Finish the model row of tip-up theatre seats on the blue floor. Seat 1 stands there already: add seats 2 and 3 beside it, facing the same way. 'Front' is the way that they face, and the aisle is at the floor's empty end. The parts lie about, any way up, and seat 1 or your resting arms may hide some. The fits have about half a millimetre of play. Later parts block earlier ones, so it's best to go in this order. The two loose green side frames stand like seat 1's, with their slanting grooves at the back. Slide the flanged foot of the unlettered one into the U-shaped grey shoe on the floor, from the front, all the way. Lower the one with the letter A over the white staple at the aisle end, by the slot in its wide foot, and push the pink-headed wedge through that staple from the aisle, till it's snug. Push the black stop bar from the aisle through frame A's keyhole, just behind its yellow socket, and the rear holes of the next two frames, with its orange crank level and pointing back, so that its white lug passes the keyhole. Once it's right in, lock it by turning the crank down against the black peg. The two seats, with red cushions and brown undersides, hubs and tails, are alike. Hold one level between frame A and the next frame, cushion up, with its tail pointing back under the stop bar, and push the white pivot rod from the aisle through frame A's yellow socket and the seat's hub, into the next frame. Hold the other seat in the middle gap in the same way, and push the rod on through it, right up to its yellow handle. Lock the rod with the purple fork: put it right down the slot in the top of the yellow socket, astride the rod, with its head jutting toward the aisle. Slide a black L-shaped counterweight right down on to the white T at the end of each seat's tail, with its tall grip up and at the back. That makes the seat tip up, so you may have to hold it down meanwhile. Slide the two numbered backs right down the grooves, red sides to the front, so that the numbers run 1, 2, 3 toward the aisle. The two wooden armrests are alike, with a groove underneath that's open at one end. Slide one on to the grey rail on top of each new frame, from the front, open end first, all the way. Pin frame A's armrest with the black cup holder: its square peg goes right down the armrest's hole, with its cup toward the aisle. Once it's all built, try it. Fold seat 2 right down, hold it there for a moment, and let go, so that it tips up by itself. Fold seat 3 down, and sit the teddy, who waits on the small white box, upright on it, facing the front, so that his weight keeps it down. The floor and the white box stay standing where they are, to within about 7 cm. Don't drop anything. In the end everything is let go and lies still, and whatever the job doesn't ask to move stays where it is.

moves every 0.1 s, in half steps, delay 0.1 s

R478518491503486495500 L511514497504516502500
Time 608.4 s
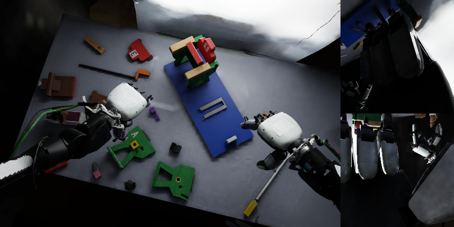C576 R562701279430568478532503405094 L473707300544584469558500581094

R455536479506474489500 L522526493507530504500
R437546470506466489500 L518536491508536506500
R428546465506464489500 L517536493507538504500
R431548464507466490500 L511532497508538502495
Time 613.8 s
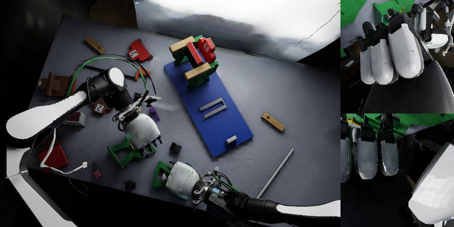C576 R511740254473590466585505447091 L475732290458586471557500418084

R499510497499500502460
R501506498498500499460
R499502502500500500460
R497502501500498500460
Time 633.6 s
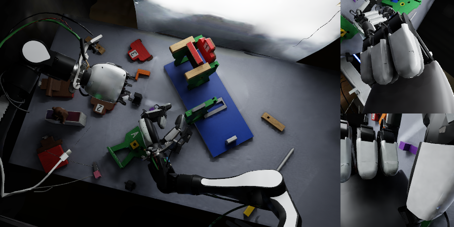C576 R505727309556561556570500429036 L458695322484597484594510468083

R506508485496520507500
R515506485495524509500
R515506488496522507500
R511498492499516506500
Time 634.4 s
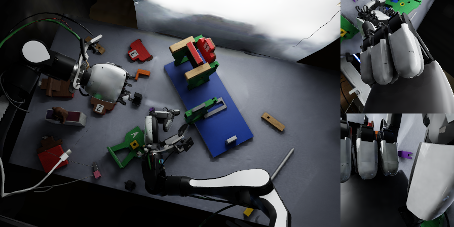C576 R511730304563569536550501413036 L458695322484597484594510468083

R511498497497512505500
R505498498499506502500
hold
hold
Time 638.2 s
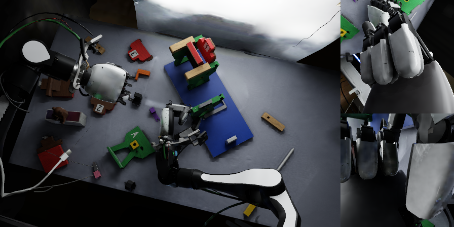C576 R523733309563571532544501410015 L458695322484597484594510468083

R493500496
R493500496
R493500496
R495502497
R495502497
R496500498
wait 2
R511502506
R524502510
R531502514
R535500516
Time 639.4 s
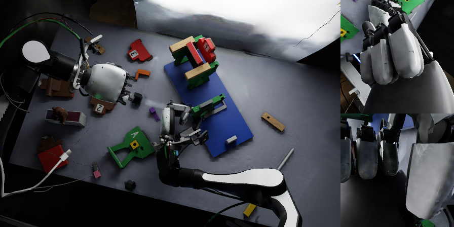C576 R524733310562572532544502410015 L458695322484597484594510468083

R533500515501498498490
R526500511
R524500510
R520500510
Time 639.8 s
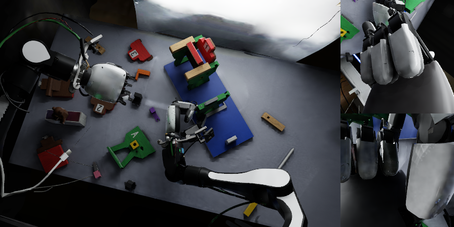C576 R528733312562572533545502411015 L458695322484597484594510468083

R520500510
R520500508
R520500508
R516500508
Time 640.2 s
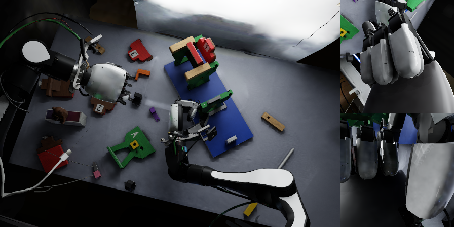C576 R530733313562572533545502411015 L458695322484597484594510468083

R509500505
R505500503
R505500503
R505500503
R505500503
R504500502
R504500502
R504500502
R504498502
hold
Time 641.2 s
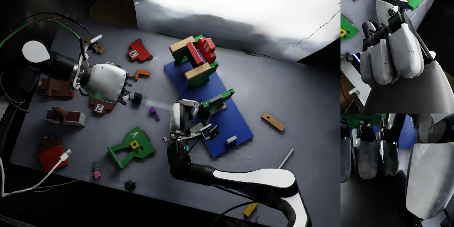C576 R531733313562571533545502411015 L458695322484597484594510468083

hold
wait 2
R498500499500500500519
R498500499500500500519
R498500499500500500515
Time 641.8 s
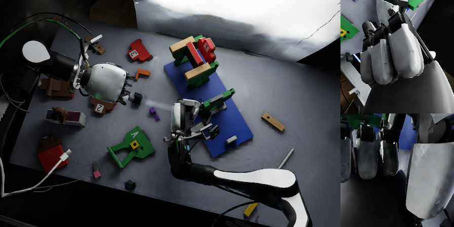C576 R532733314562571533545502411017 L458695322484597484594510468083

R498500499502500501509
R496500498502500501506
R498500499500500500505
hold
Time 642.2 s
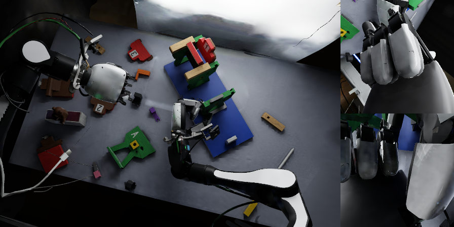C576 R532733314562571533545502411023 L458695322484597484594510468083

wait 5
R493500496
R486500493
R470492484 L514520482494512503500
R455486479 L527540465487524507500
R460488482 L524538467486522509500
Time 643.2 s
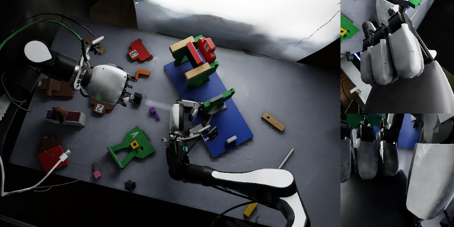C576 R530733312564570532544501410024 L459697320483597483592510463083

R463478476502498510500 L526540466487522507500
R473468470501500516500 L528546463486524506500
R479468471501500516500 L523546465486522509500
R501460467502500514500 L526546462487522504500
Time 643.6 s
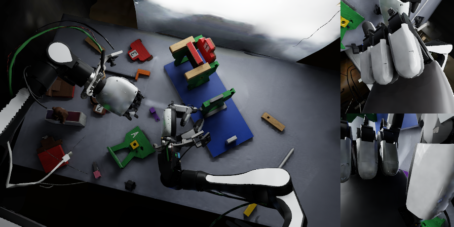C576 R523728307558574533544504411024 L464705313474594477585511448083

R525454457502498514500 L527548460487522503500
R537448454502498514500 L523554456486522506500
R556454466501496507500 L526554455486524506500
R567464474499494502500 L527556453485524503500
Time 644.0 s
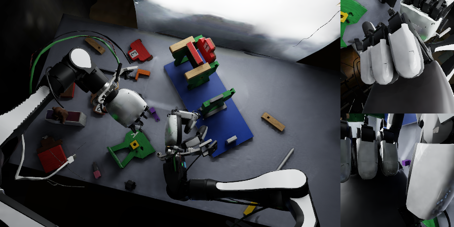C576 R526720299550579534545509411024 L468715305468591474576508435083

R579470478498494499500 L525558452485524503500
R584474485497494496500 L523558451485522503500
R585472492498494495500 L521558450487522503500
R585470497499494493500 L522558448487522503500
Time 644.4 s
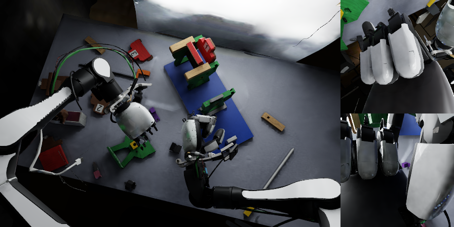C576 R539715296548580536550509414024 L472726296462588471565503424083

R558480496498498495500 L515538467490514502500
R557480498497500492500 L507516486496506500500
R562476498495500493500
R577472499494500490500
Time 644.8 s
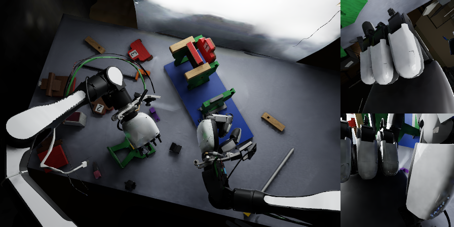C576 R550711296550579536552505415024 L475732291459586470558499419083

R560476502497502492500
R557476498499506493500
R560476493496506495500
R572472492494508495500
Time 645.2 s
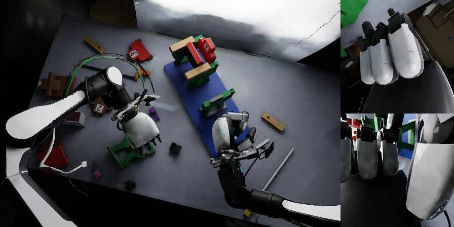C576 R561707295554578533551500414024 L475732291459586470558499419083

R556476495498508495500
R556474493498510495500
R558474487497512496500
R571468485497514496500
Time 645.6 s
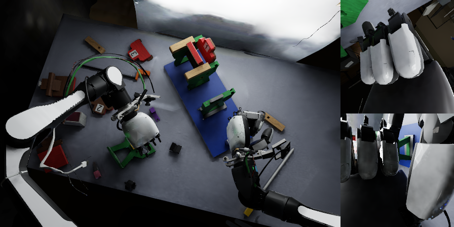C576 R572703294558577527547496412024 L475732291459586470558499419083

R552476491499510497500
R551476488499512497500
R556476484496514498500
R568468481497518496500
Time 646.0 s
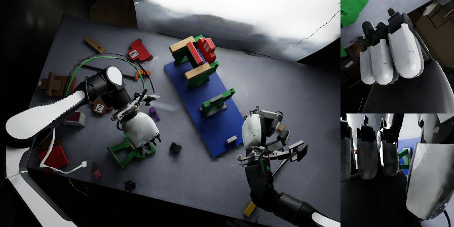C576 R582699291561577521539494408024 L475732291459586470558499419083

R551474488500512496500
R550474486501512498500
R558474480498514499500
R565470479499518497500
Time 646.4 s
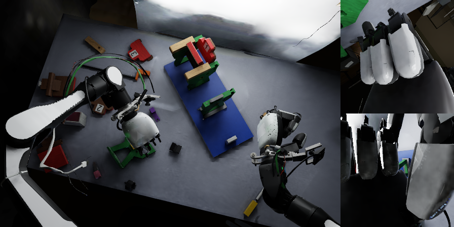C576 R592695288563576514531492405024 L475732291459586470558499419083

R550476486501514498500
R540480487501510498500
R536484487501508498500
R536484487501510498500
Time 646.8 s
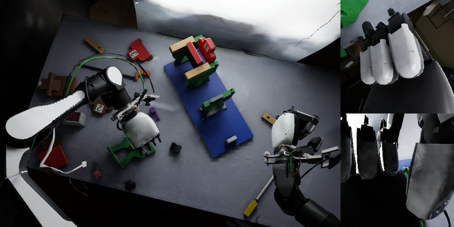C576 R601691285565576508523491403024 L475732291459586470558499419083

R531486489500508500500
R524488492500506500500
R522490493
R519492494501504498500
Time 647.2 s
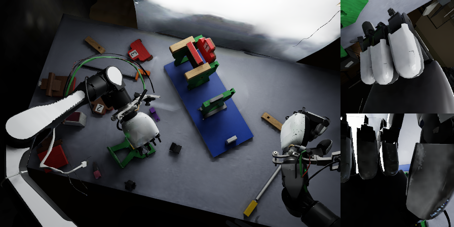C576 R606689284565576505518491402024 L475732291459586470558499419083

R519492494501506498500
R516492495
R516492495500504500500
R513494496
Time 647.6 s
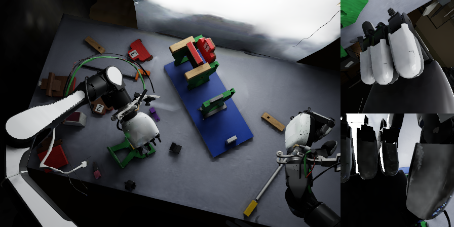C576 R608688283566575504516491402024 L475732291459586470558499419083

R507496499
R503498499
hold
hold
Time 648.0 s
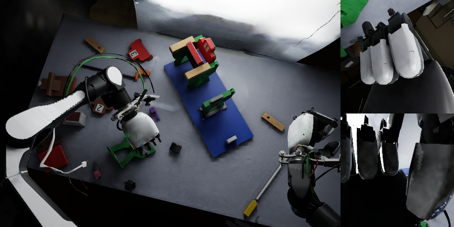C576 R609687282566575503515491402024 L475732291459586470558499419083

L481508481
L462514465
L463510467
L469510473
L478512477
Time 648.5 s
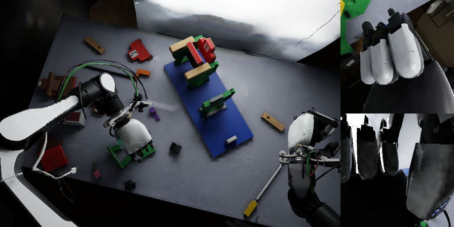C576 R610687282566575503515491402024 L469734286459586470558499419083

L475514474
L481510481
L492512489
L498516495
